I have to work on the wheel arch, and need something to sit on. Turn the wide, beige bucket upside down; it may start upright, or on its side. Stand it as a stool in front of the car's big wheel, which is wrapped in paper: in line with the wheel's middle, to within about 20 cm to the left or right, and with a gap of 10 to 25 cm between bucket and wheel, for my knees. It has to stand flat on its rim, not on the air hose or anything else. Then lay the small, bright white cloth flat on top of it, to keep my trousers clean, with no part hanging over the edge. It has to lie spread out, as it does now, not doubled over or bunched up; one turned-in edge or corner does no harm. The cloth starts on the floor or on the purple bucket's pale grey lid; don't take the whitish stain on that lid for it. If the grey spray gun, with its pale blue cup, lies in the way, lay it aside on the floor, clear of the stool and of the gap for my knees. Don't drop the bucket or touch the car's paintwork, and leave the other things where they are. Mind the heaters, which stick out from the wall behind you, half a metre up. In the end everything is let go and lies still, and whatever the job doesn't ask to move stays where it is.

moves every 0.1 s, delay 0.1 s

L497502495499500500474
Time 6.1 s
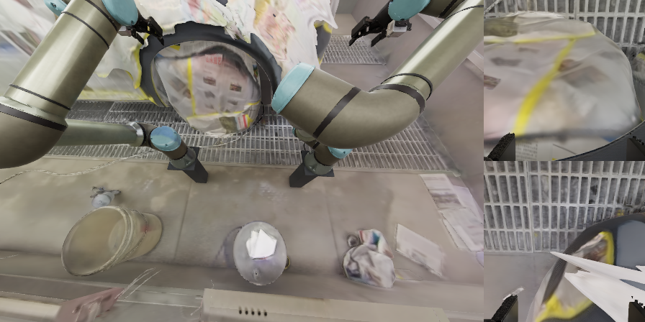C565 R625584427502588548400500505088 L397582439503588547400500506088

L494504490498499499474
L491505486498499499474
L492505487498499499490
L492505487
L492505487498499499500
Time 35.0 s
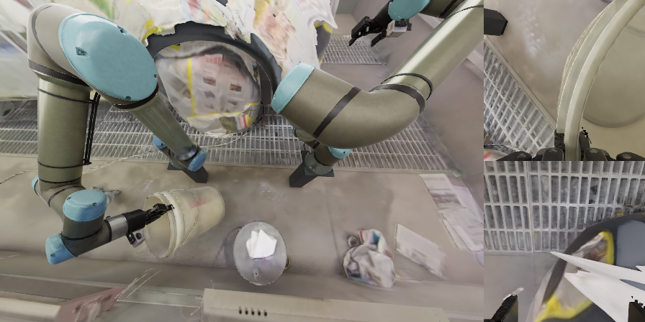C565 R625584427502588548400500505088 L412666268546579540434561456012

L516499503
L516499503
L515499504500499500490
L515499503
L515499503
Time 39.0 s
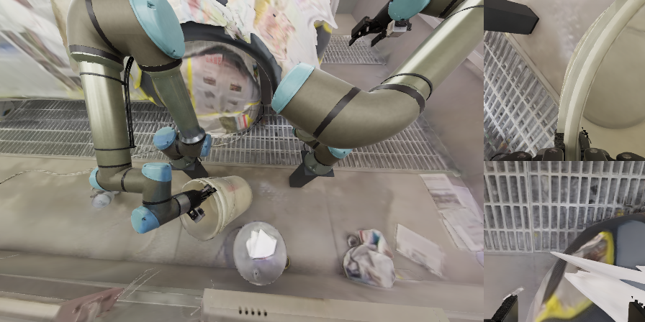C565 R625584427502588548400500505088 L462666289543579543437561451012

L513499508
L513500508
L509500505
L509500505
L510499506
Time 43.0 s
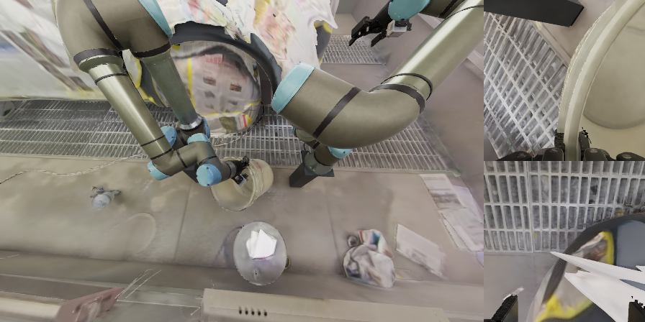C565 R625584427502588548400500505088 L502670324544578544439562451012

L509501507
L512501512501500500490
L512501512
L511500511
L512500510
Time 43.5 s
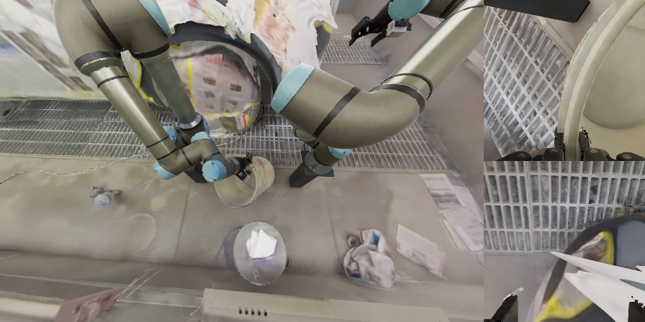C565 R625584427502588548400500505088 L506670328544578545438562452012

L512500511
L512501511
L508500507
L508500507
L509500509
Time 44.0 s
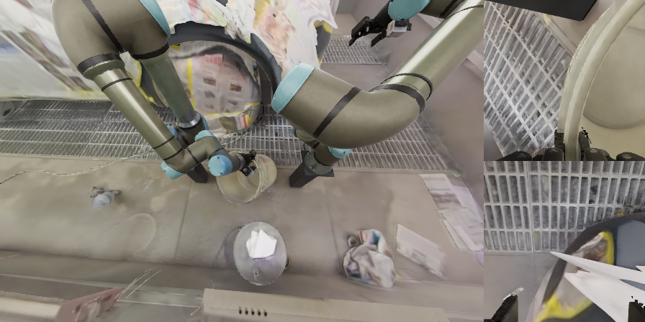C565 R625584427502588548400500505088 L511671333544578545438562452012

L511500512
L511500511
L511500511
L512500511
L513500511
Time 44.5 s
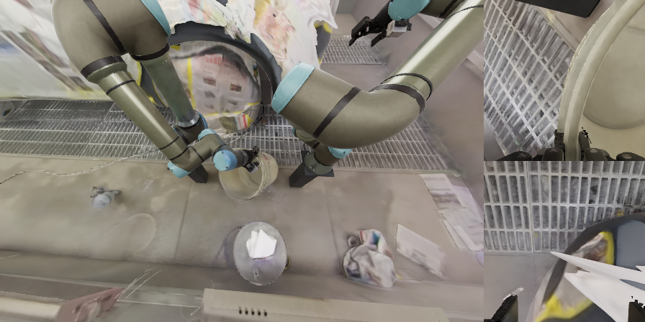C565 R625584427502588548400500505088 L515672339543578545438562452012

L513500511
L509499507
L508499507500500499490
L509499508
L512499511
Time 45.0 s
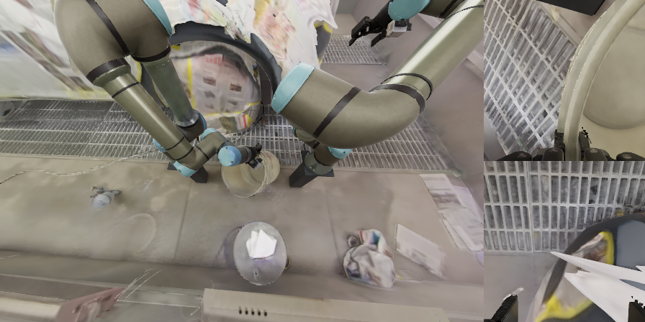C565 R625584427502588548400500505088 L519672343544578545438562452012

L512499511
L512499511
L512499511
L511499510
L510499509
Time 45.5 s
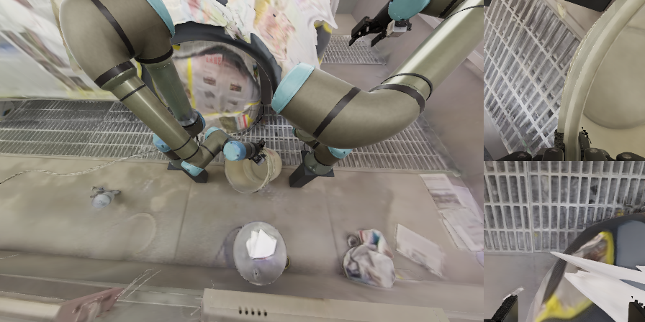C565 R625584427502588548400500505088 L523672349544578545439563452012

L508499507
L508499506
L508499506
L508499506
L507499505
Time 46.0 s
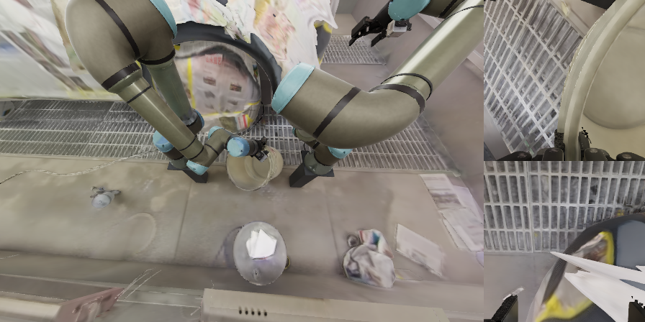C565 R625584427502588548400500505088 L526672353544578545439563452012

L506499504
L506498503
L506498503
L505498502
L505499503
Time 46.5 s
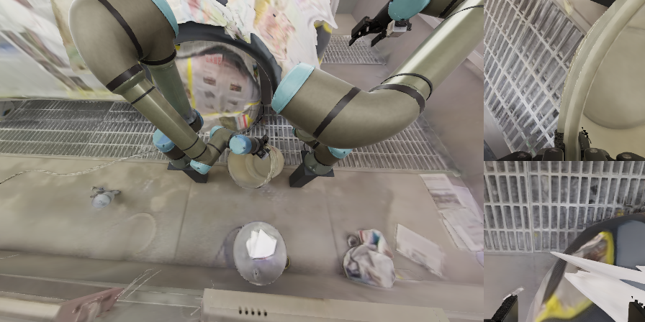C565 R625584427502588548400500505088 L528672356544578545439563452012

L505499502
L505499502
L504498501
L504498501
L504498501
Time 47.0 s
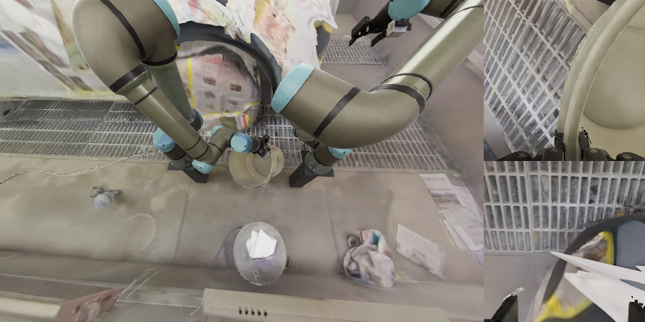C565 R625584427502588548400500505088 L529673357544578545439563452012

L504499500
L504499500
L504499500
L504498501
L503498501
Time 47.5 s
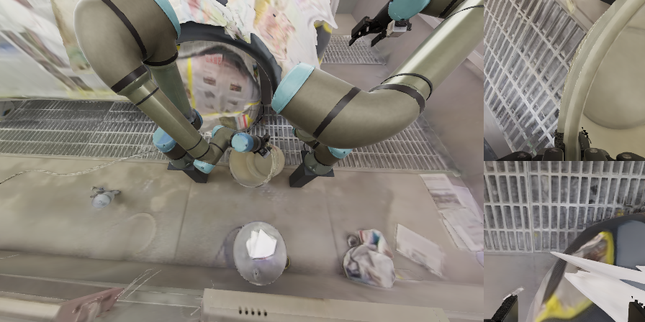C565 R625584427502588548400500505088 L530673358544578545439563452012

L503498501
L503499500
L504499501
L504498500
L503498500
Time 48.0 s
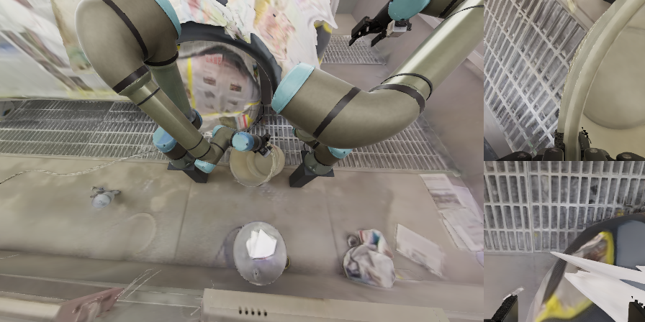C565 R625584427502588548400500505088 L531673359544578545439563452012

L502498498
L502498498
L502498498
L502498499
L502499499
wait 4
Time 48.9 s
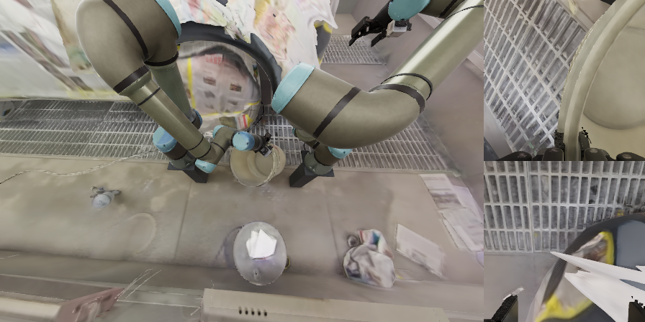C565 R625584427502588548400500505088 L531672359544578545439563452012

L495501496501500498490
L491502493502500497490
L487503490503500497490
L487502491502500497490
L486502490502500497490
L489501492502500497490
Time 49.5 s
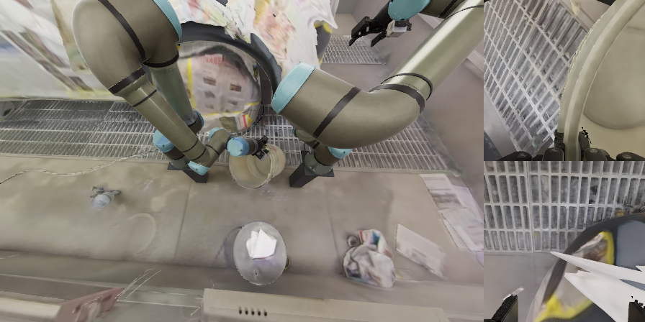C565 R625584427502588548400500505088 L527673355547575547441566454012

L490502492503500497490
L489504493503500497490
L487505491503500497490
L487504491503500497490
L487504491503500497490
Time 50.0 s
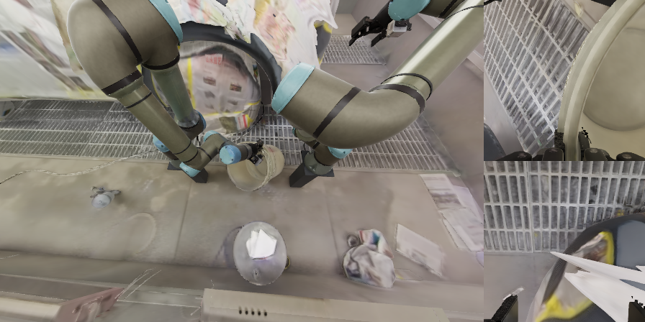C565 R625584427502588548400500505088 L522675351551570550445571456012

L487504491503500497490
L489504492502500497490
L489503492502500497490
L488502492502500497490
L487503491503500497490
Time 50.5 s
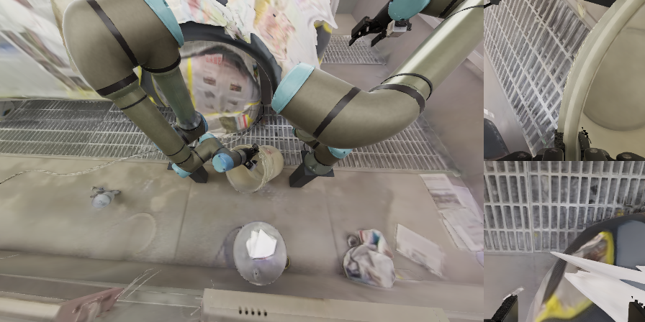C565 R625584427502588548400500505088 L517676347554566552448575458012

L487503491503500497490
L487503491503500497490
L490502494503500498490
L491502494503500497490
L491502494503500497490
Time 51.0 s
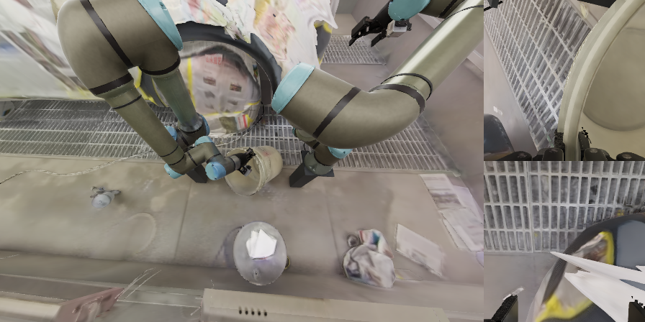C565 R625584427502588548400500505088 L512677343557562555452579461012

L488504492503500497490
L487504492503500497490
L488503492502500497490
L489503492503500497490
L489504492503500497490
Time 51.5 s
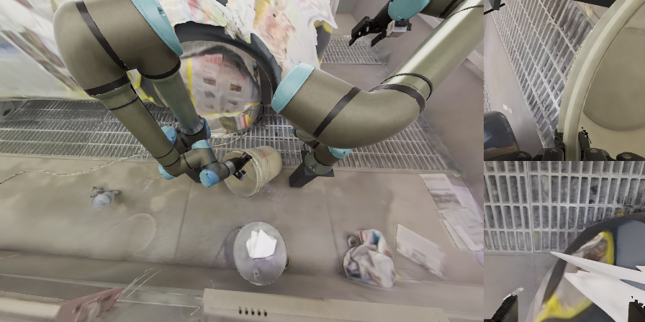C565 R625584427502588548400500505088 L507679339559557557456582464012

L488505492503500497490
L488505491503500497490
L488505493503500497490
L488505492503500497490
L488505491503501497490
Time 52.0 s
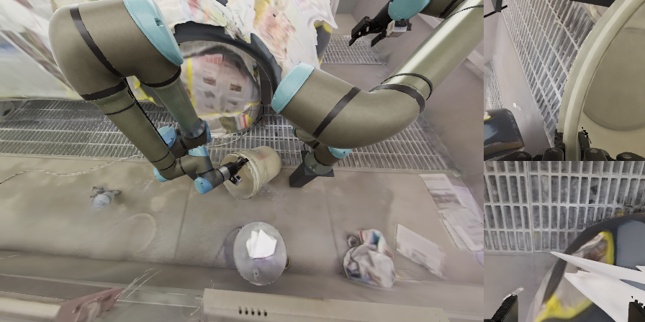C565 R625584427502588548400500505088 L502681335562552559460586467012

L487506492503500497490
L488506491503500497490
L488506492503500496490
L490505493503500497490
L490506493503500497490
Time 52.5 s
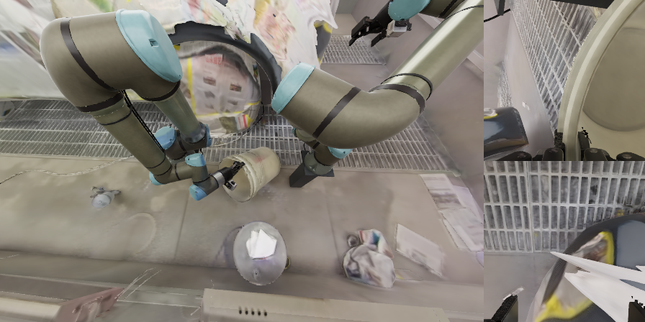C565 R625584427502588548400500505088 L496683331565546561464589471012

L490506493503500498490
L488507492503500497490
L488507493503500497490
L488508493503500497490
L488508493503500497490
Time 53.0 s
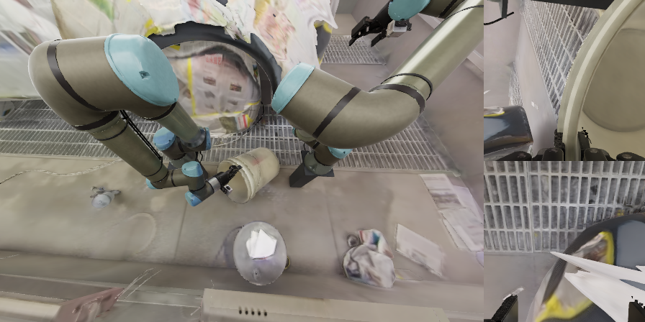C565 R625584427502588548400500505088 L492686326567540563469591474012

L488508493503500497490
L491505496503499498490
L491505496503500498490
L500500500500500500490
L500500500
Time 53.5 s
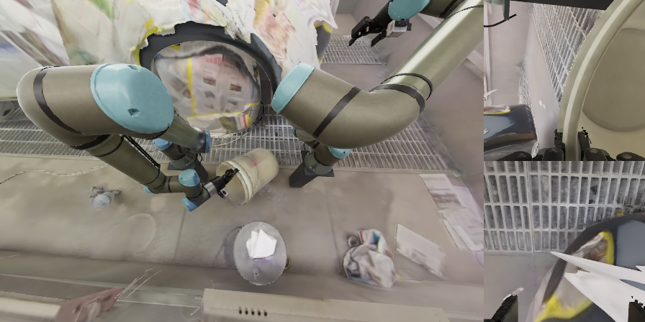C565 R625584427502588548400500505088 L488689323568536564472593478012

L502498501
L497499500
L499498501
hold
hold
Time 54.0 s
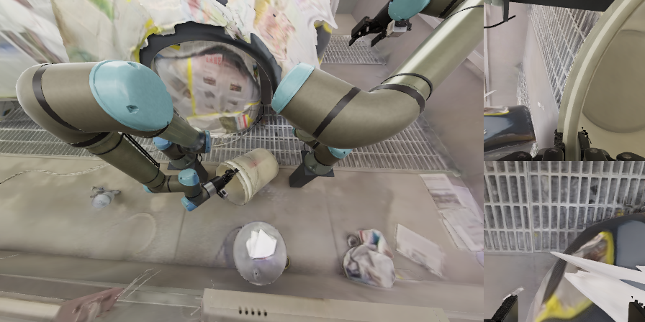C565 R625584427502588548400500505088 L488689323568537563471593477012

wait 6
L495502497502499499490
L491505494502499497490
L487507491503500497490
L490506492502500497490
L490506491502500498490
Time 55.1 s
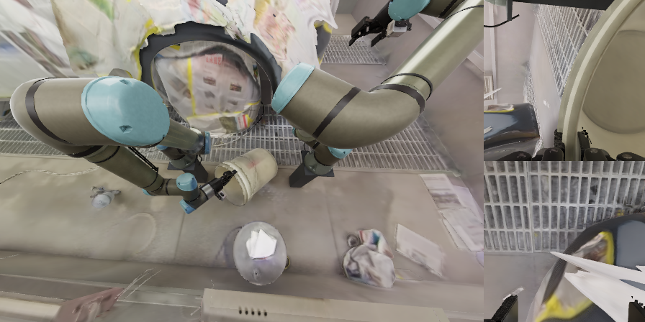C565 R625584427502588548400500505088 L485690321569533565474594479012

L489507492502500497490
L488508491503500497490
L488508491503500497490
L488507491502500497490
L488507492502500497490
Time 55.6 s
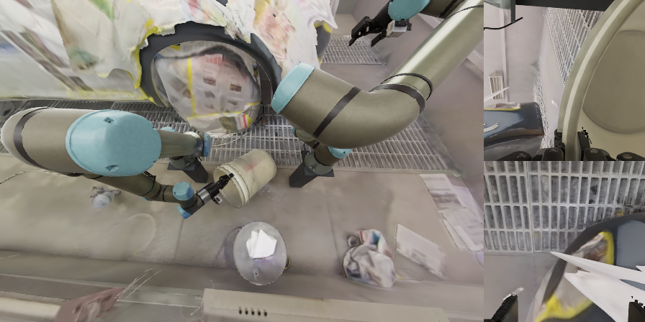C565 R625584427502588548400500505088 L480693317570527566478596483012

L489508491502500496490
L489509491503500497490
L489509492503500497490
L488509492503500497490
L489509493503499496490
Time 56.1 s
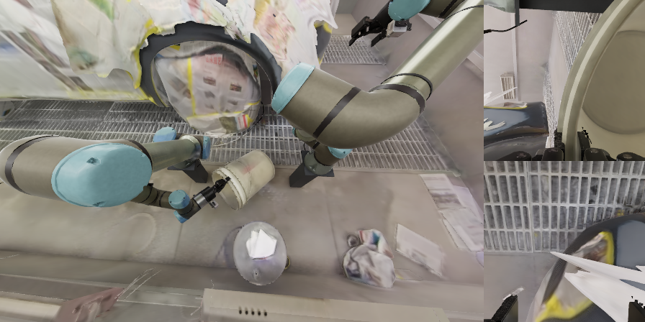C565 R625584427502588548400500505088 L475696313572521566483598487012

L489509492503500497490
L489510492502500497490
L489510493502500497490
L489510493502499496490
L490510493503500497490
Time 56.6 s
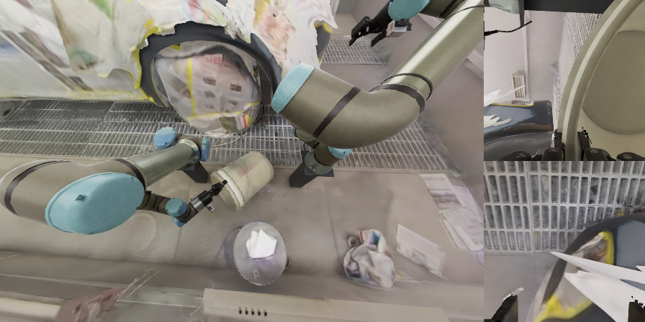C565 R625584427502588548400500505088 L470701309573515567488599490012

L490509493503500497490
L492509494503500498490
L492508495502499497490
L493508496
L493507497501500498490
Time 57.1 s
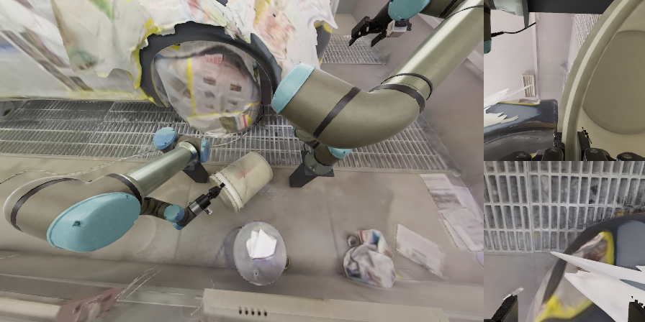C565 R625584427502588548400500505088 L466704306573510568493600494012

L495505497
L495505497501500498490
L496505497
L496505498502500498490
L497504498
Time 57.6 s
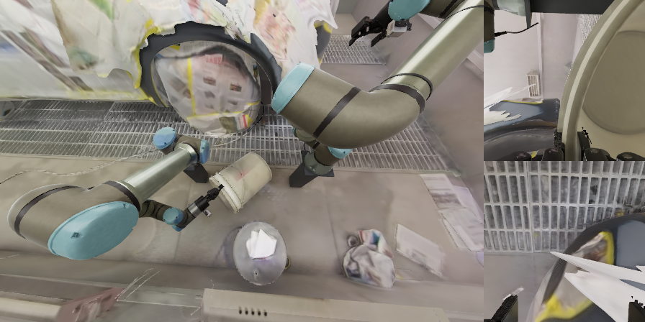C565 R625584427502588548400500505088 L464707304573507568495600495012

L496504498
L496504499
L496504499501499499490
L497504499
L498503499
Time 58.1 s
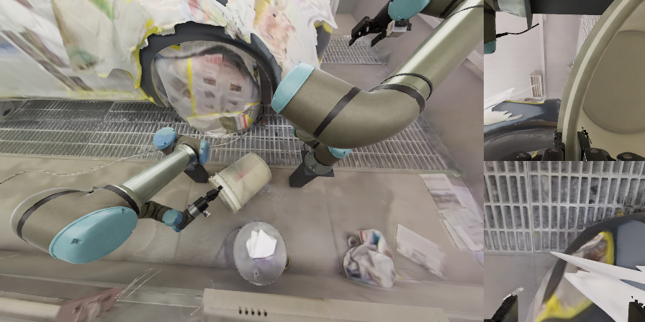C565 R625584427502588548400500505088 L463708303573505568496600497012

L498502501
L498502500501500499490
L498502500
L498502500
L498502500
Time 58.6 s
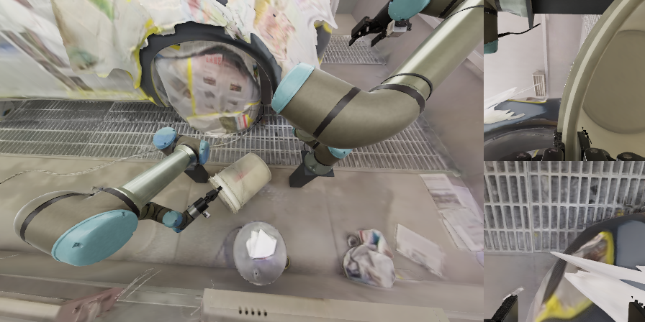C565 R625584427502588548400500505088 L462709303573504568497600498012

L498503500
L498503499500500499490
L498503499
L498503499
L498503500501500499490
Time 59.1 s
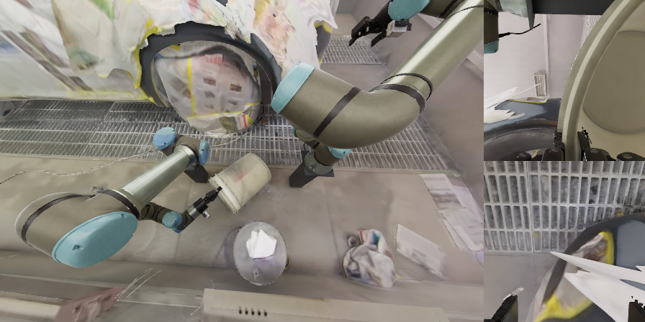C565 R625584427502588548400500505088 L462710302573503568498600498012

L498503500
L498502500
hold
hold
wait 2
R496504498499499500460 L500500501500499500528
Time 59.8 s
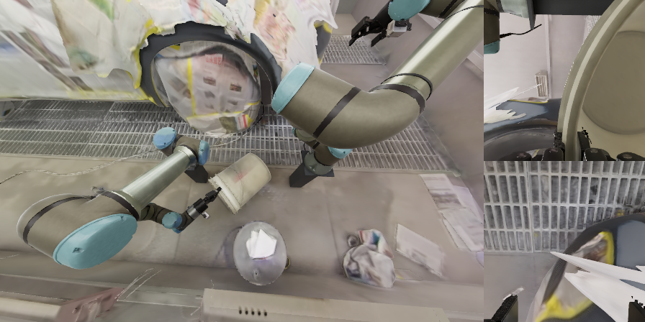C565 R625584427502588548400500505088 L461711302574502568499600498012

R492508497498498500460 L500500501500499500528
R488512496497497500460 L500500501500500500528
R488512496497497500460 L500501499500500500518
R490511496497498500460 L500501499500500500505
R490511495497498500460
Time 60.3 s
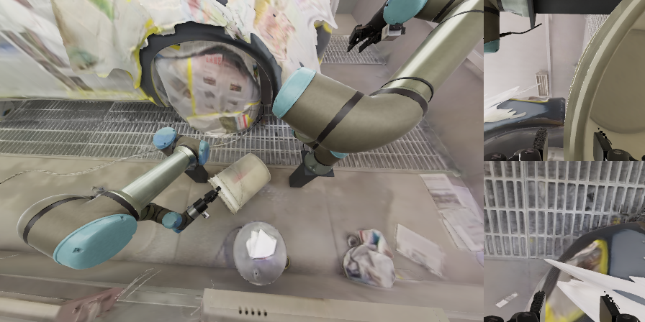C565 R622588425501589545400500502041 L461711302573502568499600499040

R489512496497498500466 L499500499
R488512495497497500483
R489512496497497500492
R489511495498497500500 L499500499
R488512496497497500500
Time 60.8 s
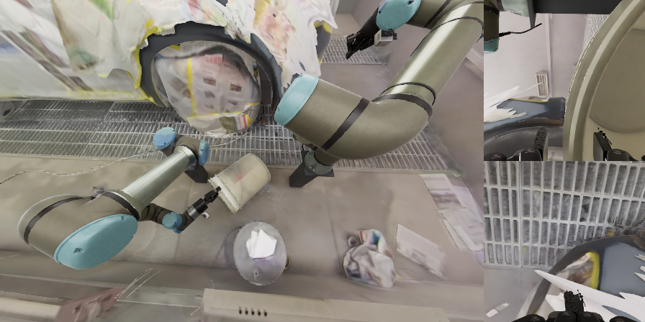C565 R617593423499591541400500498000 L461711302573502568499600499040

R491509497 L499500499
R492509497498498500500 L497500497
R491510496498498500500 L494500495
R489512496497497499500 L493499493
R488512496497497499500 L493499494
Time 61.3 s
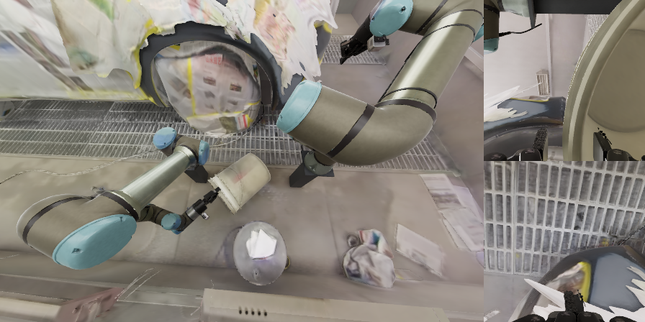C565 R612597422498593537400500494000 L459711301573502568499600499040

R489512496497497500500 L493499493
R489512496497497500500 L493500493
R490511496497498500500 L494500494
R489511497498498500500 L494500494
R489511497498498500500 L494500494
